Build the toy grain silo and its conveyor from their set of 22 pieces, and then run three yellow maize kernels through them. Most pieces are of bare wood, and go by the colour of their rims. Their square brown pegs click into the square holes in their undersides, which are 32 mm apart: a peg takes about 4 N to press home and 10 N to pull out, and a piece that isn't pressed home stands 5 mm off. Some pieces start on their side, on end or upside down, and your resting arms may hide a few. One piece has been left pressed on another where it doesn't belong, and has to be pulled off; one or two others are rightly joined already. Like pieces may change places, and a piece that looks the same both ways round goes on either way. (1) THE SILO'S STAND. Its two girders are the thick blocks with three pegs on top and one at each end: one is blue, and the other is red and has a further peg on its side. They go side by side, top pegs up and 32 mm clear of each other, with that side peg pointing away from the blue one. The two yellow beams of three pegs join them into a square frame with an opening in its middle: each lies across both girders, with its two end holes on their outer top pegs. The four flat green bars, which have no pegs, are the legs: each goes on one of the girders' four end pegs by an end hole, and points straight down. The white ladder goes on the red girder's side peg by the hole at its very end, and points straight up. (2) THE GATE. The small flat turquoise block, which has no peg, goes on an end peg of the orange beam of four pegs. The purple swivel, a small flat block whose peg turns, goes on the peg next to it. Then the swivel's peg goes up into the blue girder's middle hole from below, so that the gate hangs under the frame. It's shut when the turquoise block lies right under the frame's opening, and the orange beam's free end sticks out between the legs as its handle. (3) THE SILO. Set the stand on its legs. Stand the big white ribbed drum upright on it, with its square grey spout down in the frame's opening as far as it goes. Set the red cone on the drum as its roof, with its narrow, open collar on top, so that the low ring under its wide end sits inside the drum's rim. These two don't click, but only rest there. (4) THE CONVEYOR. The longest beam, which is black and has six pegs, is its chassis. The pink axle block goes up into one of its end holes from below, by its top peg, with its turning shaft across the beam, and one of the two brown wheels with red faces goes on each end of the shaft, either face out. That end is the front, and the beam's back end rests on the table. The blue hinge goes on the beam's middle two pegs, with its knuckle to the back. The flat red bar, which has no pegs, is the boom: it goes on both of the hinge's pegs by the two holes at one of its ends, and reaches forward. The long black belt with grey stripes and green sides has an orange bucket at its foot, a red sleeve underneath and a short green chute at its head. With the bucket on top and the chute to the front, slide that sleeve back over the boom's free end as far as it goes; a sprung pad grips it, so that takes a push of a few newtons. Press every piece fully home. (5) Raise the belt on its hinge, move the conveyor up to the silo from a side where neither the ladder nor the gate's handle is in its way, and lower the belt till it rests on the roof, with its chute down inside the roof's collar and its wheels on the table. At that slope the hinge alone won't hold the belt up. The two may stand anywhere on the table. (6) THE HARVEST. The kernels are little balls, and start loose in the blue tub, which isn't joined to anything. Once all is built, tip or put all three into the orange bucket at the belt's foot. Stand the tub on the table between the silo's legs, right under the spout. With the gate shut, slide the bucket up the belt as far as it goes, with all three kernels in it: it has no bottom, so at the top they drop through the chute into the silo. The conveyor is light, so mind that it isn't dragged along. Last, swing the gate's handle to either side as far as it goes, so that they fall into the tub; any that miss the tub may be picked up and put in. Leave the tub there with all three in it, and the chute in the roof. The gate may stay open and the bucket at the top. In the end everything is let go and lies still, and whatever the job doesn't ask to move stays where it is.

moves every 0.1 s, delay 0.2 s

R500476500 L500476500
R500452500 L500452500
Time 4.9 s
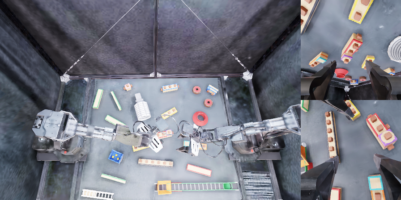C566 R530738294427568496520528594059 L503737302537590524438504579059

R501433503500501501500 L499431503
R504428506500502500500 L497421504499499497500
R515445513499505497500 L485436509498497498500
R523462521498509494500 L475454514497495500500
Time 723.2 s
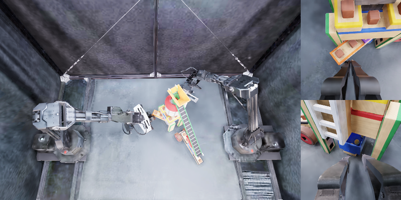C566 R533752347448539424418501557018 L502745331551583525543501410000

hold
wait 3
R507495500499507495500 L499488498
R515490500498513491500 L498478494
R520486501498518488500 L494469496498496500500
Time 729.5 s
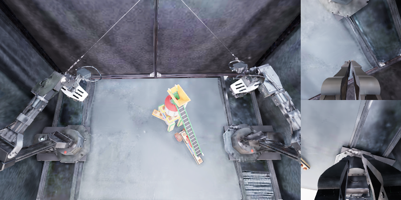C566 R605707345499600502594501534018 L408708342501600502415499552000

L498497504498492500500
L496497504497491500500
L495497505497490500500
L495498505497490500500
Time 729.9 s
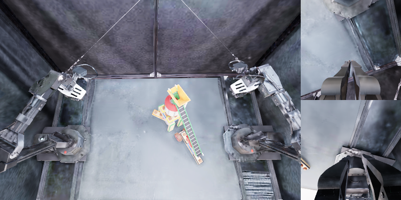C566 R605707345499600502594501534018 L406707342501600500410501543000

L499499505498494500500
L501499504498498501500
L503500504
L503500504
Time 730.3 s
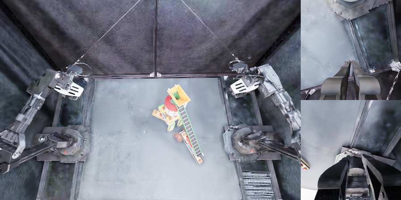C566 R605707345499600502594501534018 L404706342502600499406502535000

L503501504
L503501504
L503501503
L502500502
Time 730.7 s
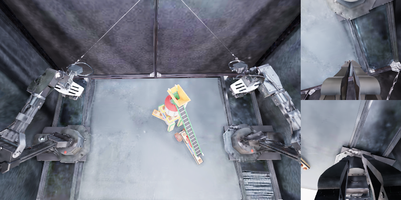C566 R605707345499600502594501534018 L404706343501600498406502534000

hold
hold
hold
hold
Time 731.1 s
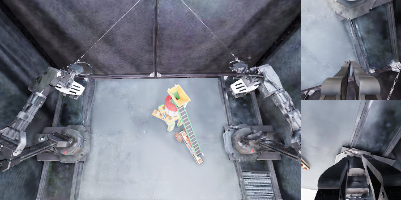C566 R605707345499600502594501534018 L404706344501600498406502534000

R501501500500500500540 L499500500500500500540
R500500500500500500540 L499500500500499500540
R500500500500500500527 L500500500500500499540
R500500500500500500508 L499500500500500500529
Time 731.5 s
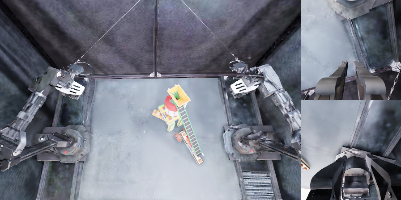C566 R605707345499600502594501534041 L404707344501600498406502534020

L500500500500500499516
L500499500501500500506
hold
hold
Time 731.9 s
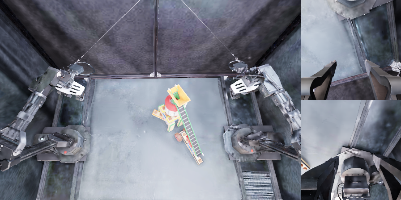C566 R605707345499600502594501534058 L404707344501600498406502534059

hold
hold
hold
hold
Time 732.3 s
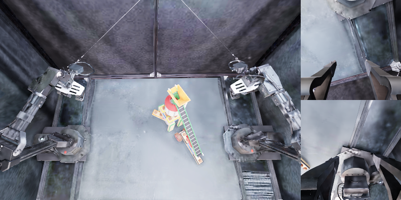C566 R605707345499600502594501534058 L404706344501600498406502534059

hold
hold
hold
hold
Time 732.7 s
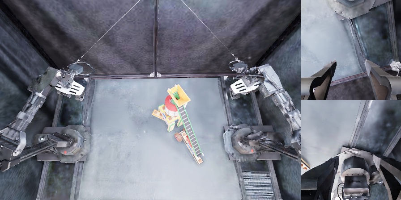C566 R605707345499600501594501534058 L404706344501600498406501534059

hold
hold
hold
hold
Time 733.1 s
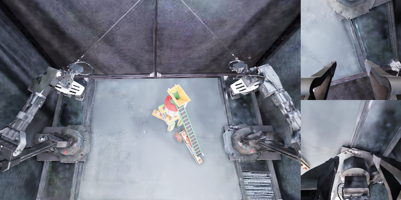C566 R605707345499600501594501534058 L404706344501600498406501534059

done
